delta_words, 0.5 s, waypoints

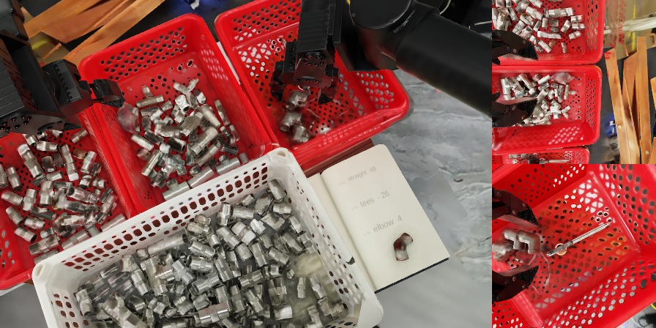R 103 765 405, 3 99 11, 99 -1 -13, 38. L -229 621 306, 7 94 32, 89 -21 40, 31. Camera 806, 0 94 33, 100 0 0

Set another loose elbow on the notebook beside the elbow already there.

R right 16 up 88 near 35 tipaway 1 close 38 L right 0 tipaway 1 open 1
